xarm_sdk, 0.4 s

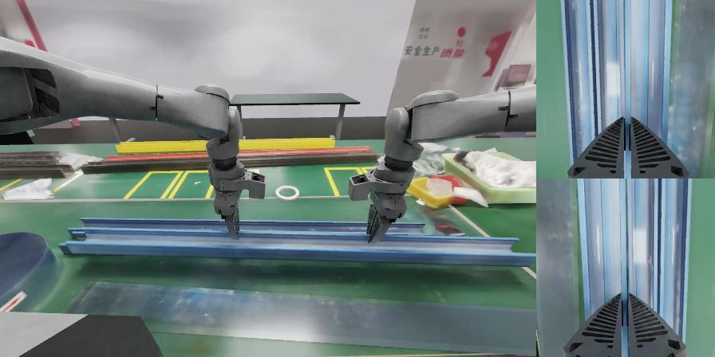R 226 -256 110, 3 0 -100, 100 -1 3, 7. L 233 143 112, 4 0 -100, -100 1 -4, 7. Base. Camera -239 30 576, 87 3 -50, 2 -100 -1
right.set_servo_cartesian([226.4, -255.7, 109.7, 178.2, 0.1, 89.1])
right.set_gripper_position(49)
left.set_servo_cartesian([232.9, 143.2, 112.5, -177.7, -0.1, -90.7])
left.set_gripper_position(48)
base.move(0.0, 0.0, 0.0)

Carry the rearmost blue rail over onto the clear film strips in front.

right.set_servo_cartesian([203.3, -271.2, 65.3, 179.1, 0.0, 89.1])
right.set_gripper_position(0)
left.set_servo_cartesian([207.8, 127.7, 62.5, -179.2, 0.2, -90.6])
left.set_gripper_position(0)
base.move(-0.2, 0.1, 0.0)
